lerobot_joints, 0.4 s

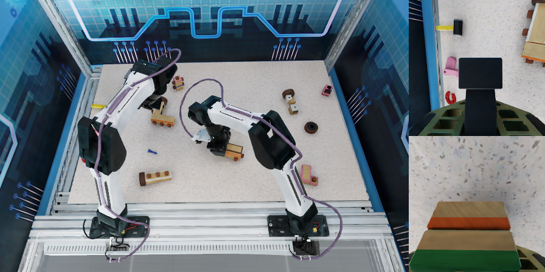R joints 43 129 102 -77 8 -28, 284 -62 37, -9 -25 -96, 95 -31 -1, 31. L joints -24 113 107 -80 -35 -16, 395 239 191, 28 50 -82, -1 -85 -53, 13. Camera -165 -2 933, 49 1 -87, -1 -100 -2
{"right_j1.pos": 43.4, "right_j2.pos": 128.8, "right_j3.pos": 102.0, "right_j4.pos": -76.8, "right_j5.pos": 7.6, "right_j6.pos": -27.8, "right_grip.pos": 34, "left_j1.pos": -24.0, "left_j2.pos": 112.5, "left_j3.pos": 107.2, "left_j4.pos": -80.0, "left_j5.pos": -34.6, "left_j6.pos": -16.3, "left_grip.pos": 14}

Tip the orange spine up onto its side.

{"right_j1.pos": 41.2, "right_j2.pos": 126.4, "right_j3.pos": 111.3, "right_j4.pos": -87.1, "right_j5.pos": 4.2, "right_j6.pos": -22.6, "right_grip.pos": 18, "left_j1.pos": -24.0, "left_j2.pos": 112.5, "left_j3.pos": 107.2, "left_j4.pos": -80.0, "left_j5.pos": -34.6, "left_j6.pos": -16.3, "left_grip.pos": 0}
